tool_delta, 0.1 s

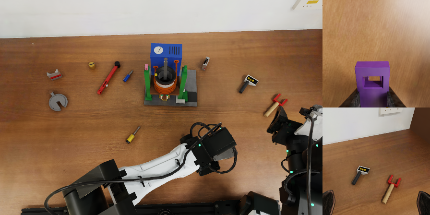R 364 525 190, 30 35 89, 95 0 -32, 79. L 164 724 103, 35 94 6, 32 -6 -95, 26. Camera 787, 1 93 37, 100 -1 0

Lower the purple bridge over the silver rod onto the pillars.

R500500500500500500499 L545491469496521495474
